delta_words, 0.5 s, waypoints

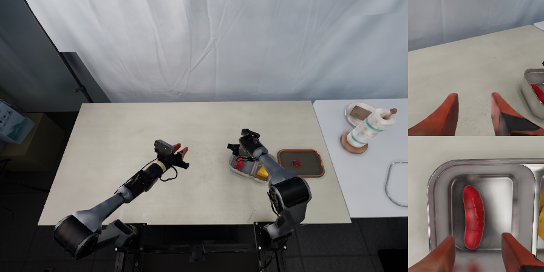R 181 918 425, 8 98 18, 92 0 -40, 44. L -101 801 409, 54 36 76, 84 -11 -53, 31. Camera 1020, -1 86 50, 100 1 0

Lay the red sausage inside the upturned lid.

R right 1 down 82 away 8 tipaway 2 tipleft 6 open 1 L left 2 up 3 tipnear 1 ccw 1 tipright 2 open 1
